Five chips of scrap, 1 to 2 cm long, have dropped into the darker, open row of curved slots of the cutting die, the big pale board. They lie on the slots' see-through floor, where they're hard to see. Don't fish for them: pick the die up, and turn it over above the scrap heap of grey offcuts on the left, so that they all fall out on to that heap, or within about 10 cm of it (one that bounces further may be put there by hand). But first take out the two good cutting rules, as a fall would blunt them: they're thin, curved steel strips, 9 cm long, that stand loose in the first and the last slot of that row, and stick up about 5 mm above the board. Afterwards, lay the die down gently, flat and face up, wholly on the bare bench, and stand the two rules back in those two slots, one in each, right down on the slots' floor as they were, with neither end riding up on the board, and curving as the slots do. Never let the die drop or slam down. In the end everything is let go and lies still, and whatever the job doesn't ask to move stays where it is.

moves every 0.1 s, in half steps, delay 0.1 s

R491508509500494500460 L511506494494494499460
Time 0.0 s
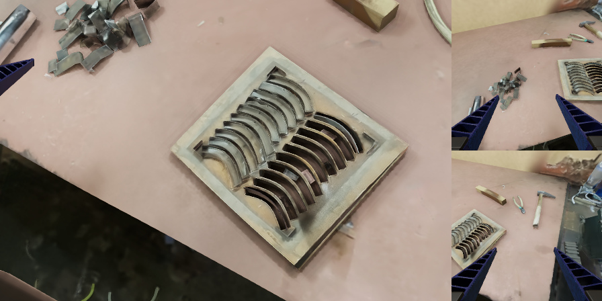C568 R550616265513559579599500484104e536582147 L409615331553558562574504433103e325588247

R483518521498488500460 L522514487488488500460
R466538542496476499460 L546528473476478502460
R454550555494466499460e553504555 L563538462467468499460e535466612
R440568570492456499460e564500579 L584548451460460500460e567460654
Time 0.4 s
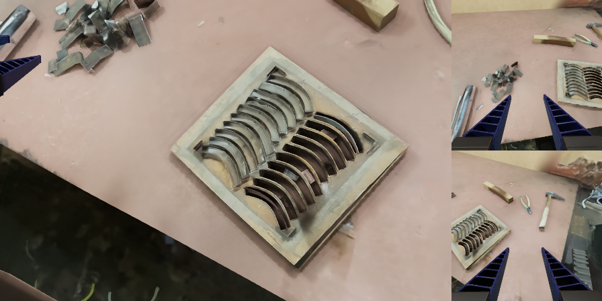C568 R545621271503561579600499497052e541581153 L415619327545566560583494445052e329583257

R434572583493450497474 L593550446456454501474
R430580585492450499490 L601552444451450499490e637448657
R432582585490450500500 L603554442449448498500e651456629
R432580585490450500500 L599554443449450499500
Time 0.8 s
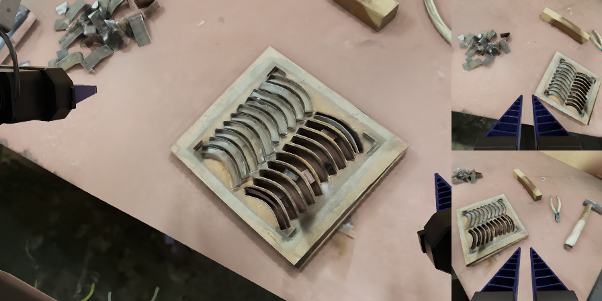C568 R530636288477565572594497533019e552581174 L433630317527584547596479482019e349575286

R434578585490452498500 L595552447451450499500
R439576582491458497500 L596552449451450497500
R445576577492462499500 L593554448449448498500e610498530
R455564563494474501500 L595556447449448498500e603506523
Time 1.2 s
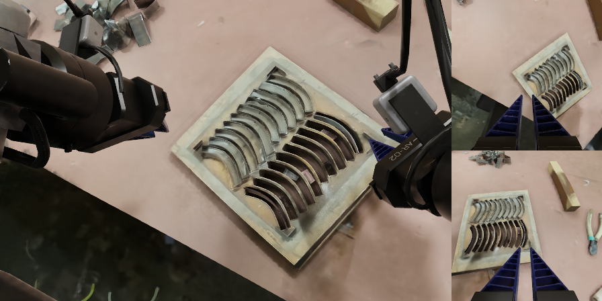C568 R516651304455570556577498564019e557583202 L453641305516596521594479526019e376572301

R465550552496484501500 L596552451451448497500
R478532532500494500500 L592554452455452499500
R487520520 L586556455459458498500
R495510509 L571550461471470498500
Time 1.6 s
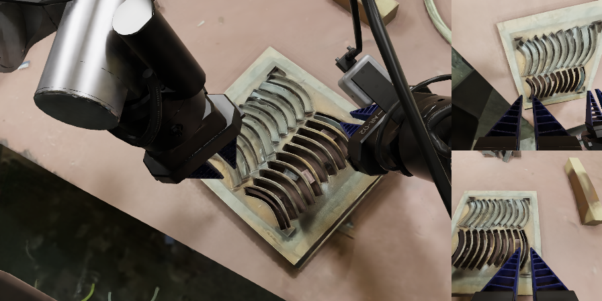C568 R509660314450570550570499571019e556589217 L472652294516599493578492562019e395576305

R498506502 L556546469480480499500
L537532478490490500500
L521522489
L510510497
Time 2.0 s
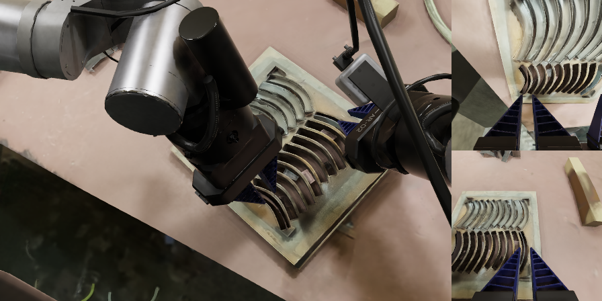C568 R509661314450570550570499571019e556589218 L482660288518597483569500572019e403582306

L502506500
hold
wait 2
R498506500 L500504502
R498510500 L498508502
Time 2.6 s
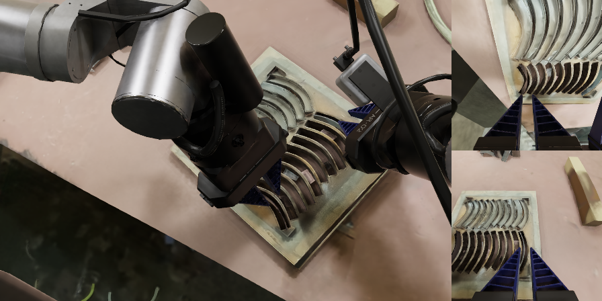C568 R509661314450570550570499571019e556590218 L483661288518597483569500572019e404583306

R498518498 L498516502
R498522498 L498522500
R497526496 L496526499
R496526499 L496526499
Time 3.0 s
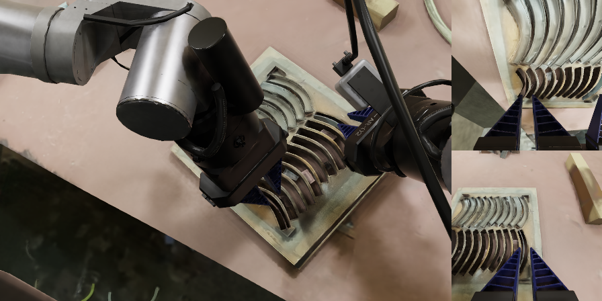C568 R509665314450570550570499571019e556591219 L483664289518597483569499572019e404584307

R496522499 L498522498
R498516498 L499516496
R500508500 L499510496
L500506498
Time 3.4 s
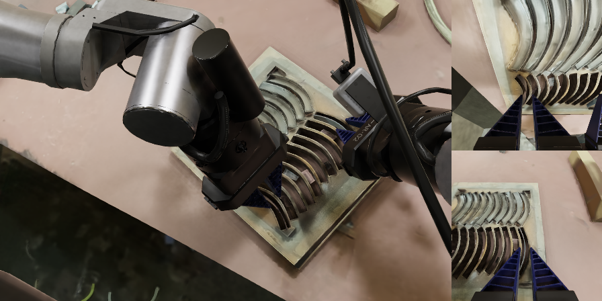C568 R508668314450570550570499571019e556592220 L482668289518597483569500572019e405585307

hold
hold
R500500500500498500481 L500500500500500500482
R500500500500498500481 L500500500500500500482
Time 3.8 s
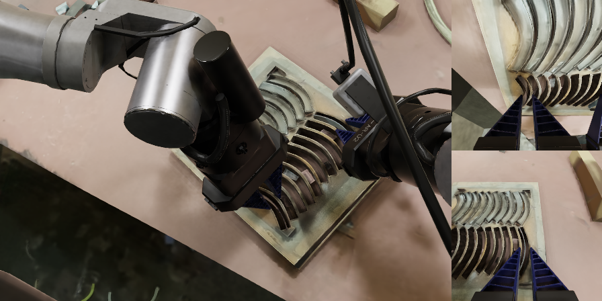C568 R508669314450570550570499571013e556593220 L482668289518597483569500572013e405586307

R500500498498500500493 L500500500500500500493
hold
hold
hold
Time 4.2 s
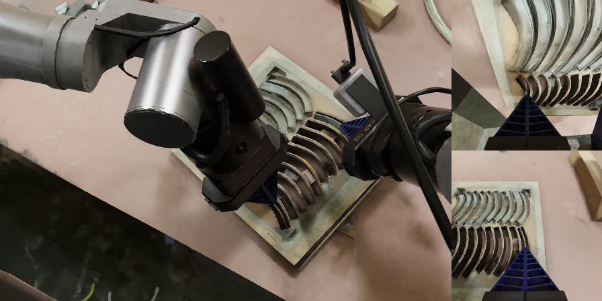C568 R509669314450571550570500571002e556593220 L482668289518597483569500572001e405586307

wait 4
R500494502 L500494500
R500488502 L500486500
R500476500 L498470500
R502464500 L496458503
R512450496 L481458511
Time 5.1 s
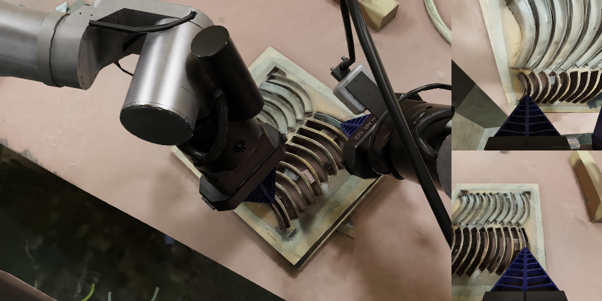C568 R509666314450571549570500572002e556591219 L482665288517597483569500572001e403584307

R521442493 L464462517
R541438488 L435474526
R554438484 L416484533
R560446483 L399498539
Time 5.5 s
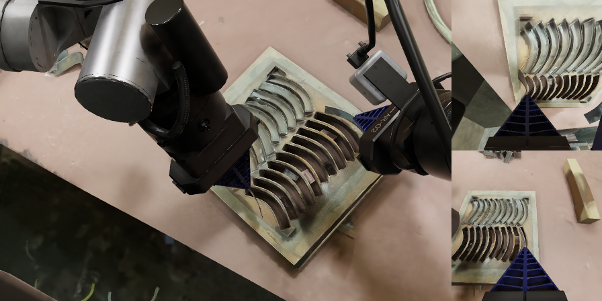C568 R514655311449571549569500572002e556588215 L472659293518597483569499572001e393581307

R556452484502500500499 L393504540
R543466488 L389506541
R529476494 L389506541
R514488496 L389506541
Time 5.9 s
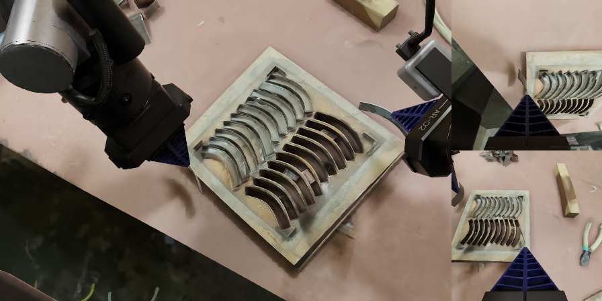C568 R523647308449571549569500572002e557586210 L451659302518597484569499572001e373582304

R506492499 L391506541
L389506541
Re502510500 L389504541
Re502510500 L389504545
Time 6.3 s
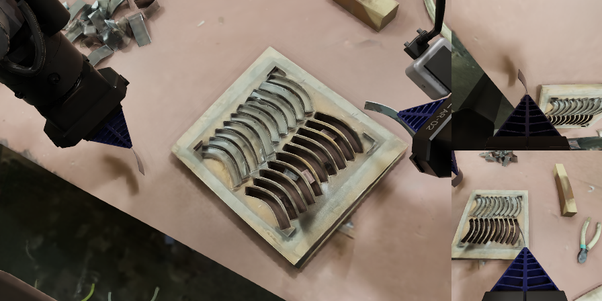C568 R525646308450571549569499572002e557586209 L428660311518597483570499571001e357583297

L391504545
L393506544
L395506542
L412514535
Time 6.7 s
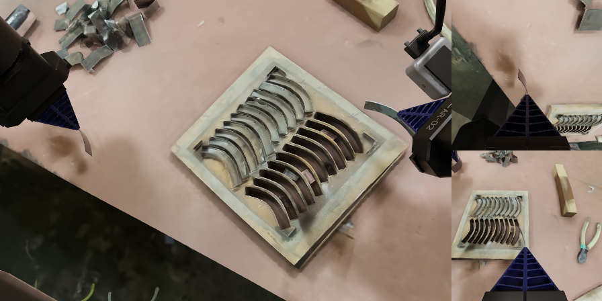C568 R524646308449571549569500572002e558586209 L406662320518597483570499571001e347583290

L429520529
L456526517
L475528510
L490524503
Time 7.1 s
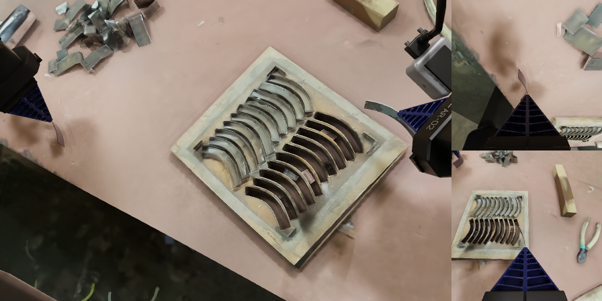C568 R525646308449571549569499572002e558587209 L394666325518597483569500572001e344584287

L496520501
L500512500
L500506498
hold
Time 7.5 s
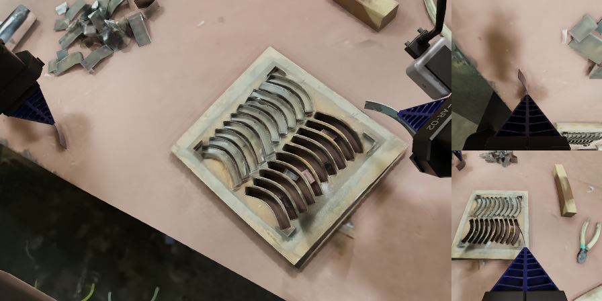C568 R525646308449571549569499572002e558587209 L393669326518597483569500573001e344585287

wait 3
L500502498500500500524
L500502498500500500524
L498500500500500500516
hold
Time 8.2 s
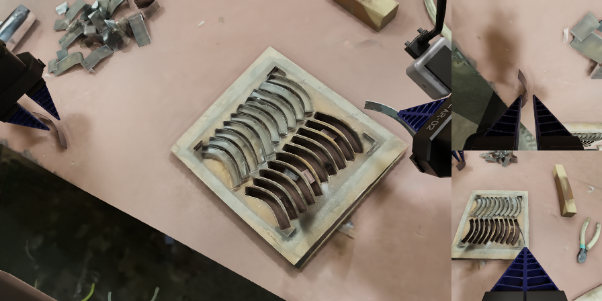C568 R525646308449571549569499572002e558587209 L393670325518597483569500572023e344585287

hold
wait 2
L500490500
L500484500
L516476496500500500522
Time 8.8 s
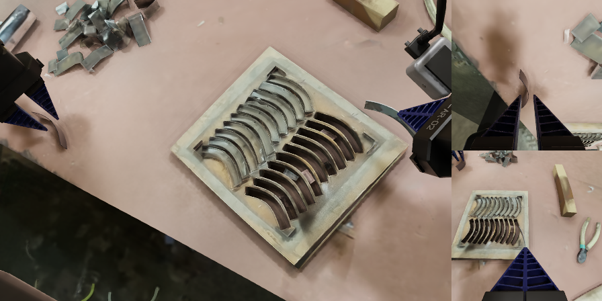C568 R525646308449571549569499572002e558587209 L393669325518597483569500572024e344585287

L529472490500500500522
L555472476500502498513
L574476465
L594486454497504496500
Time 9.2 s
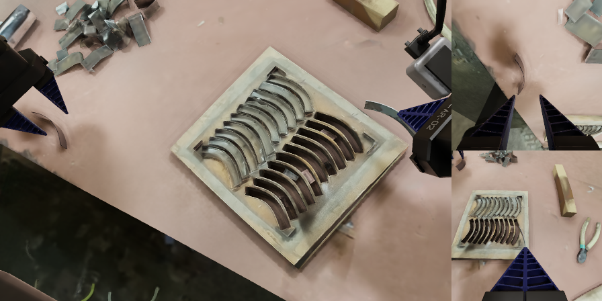C568 R525646308449571549569499572002e558587209 L400664322518597483568501573045e345584288

L606494450497504496500
L611496445497504496500
L609496445
L609496445499504496500
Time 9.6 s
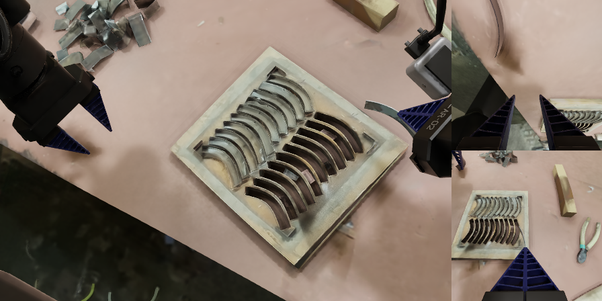C568 R525646308449571549569499572002e558587209 L420663312519596481568501573045e351584294

L609496445497504494500
L607496446
L607496446
L607496446499504496500
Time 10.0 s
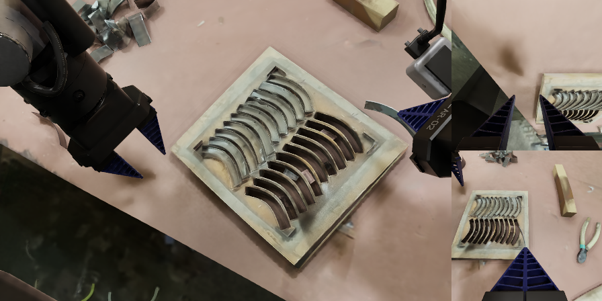C568 R525646308449571549569499572002e558587209 L442662301521595479568501573045e364584301

L607496446497502494500
L606498450
L606498452499502496500
L589498458
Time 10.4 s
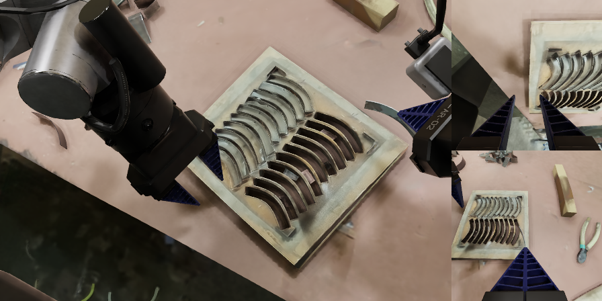C568 R525646308449571549569499572002e558587209 L464662290523595477569500573045e381584307

L572500467498502498500
L547504479
L528504488
L511502494
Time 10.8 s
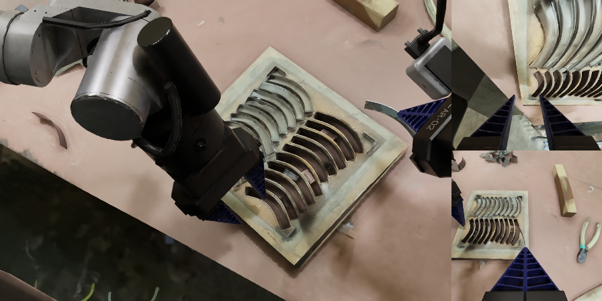C568 R525646308449571549569499572002e558587209 L476663285524594476570501572045e394584308

L504500497
hold
hold
L502504498
L502508498
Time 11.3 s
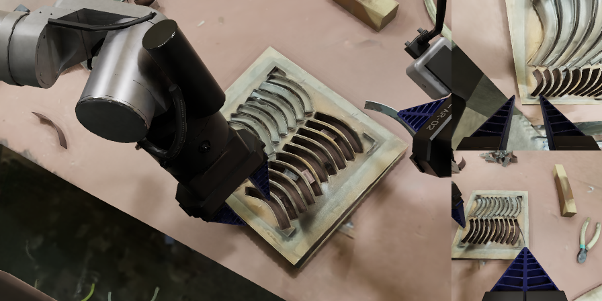C568 R525646308449571549569499572002e558587209 L477663284524594476569500572045e395584308

L502516498
L500524498
L499528496
L499528496
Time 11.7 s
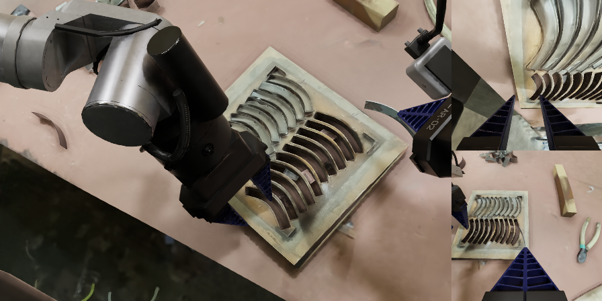C568 R525646308449571549569499572002e558587209 L477666285525594476569500572045e395586308

L499522496
L499516496
L499508496
L499506496
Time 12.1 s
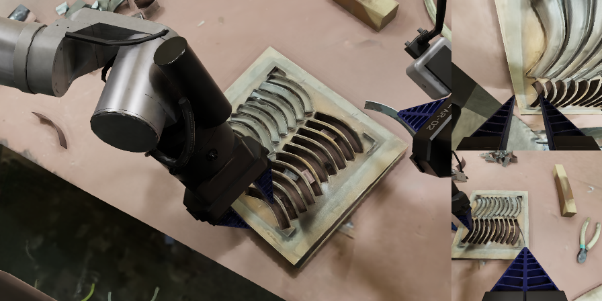C568 R525646308449571549569499572002e558587209 L477670284524594476570500572045e396587309

L500504498500500500460
L500502498500500500460
L499502496500500500468
L499502496500500500470
